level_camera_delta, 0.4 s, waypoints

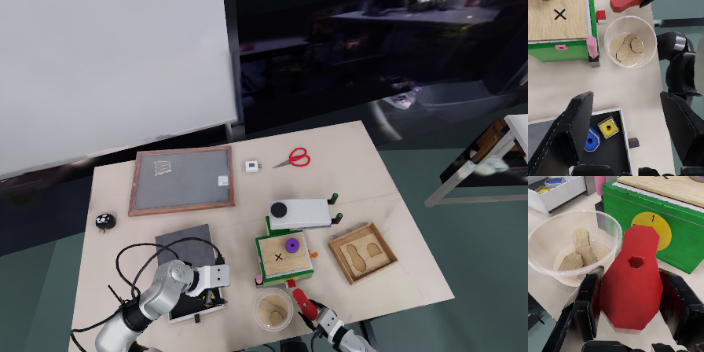R 134 996 118, -68 40 62, 67 -1 74, 43. L -97 845 146, 59 81 -3, 9 -11 -99, 57. Camera 1067, 1 87 50, 100 -1 0

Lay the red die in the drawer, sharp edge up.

R417402542517458481483 L500500500500500500499
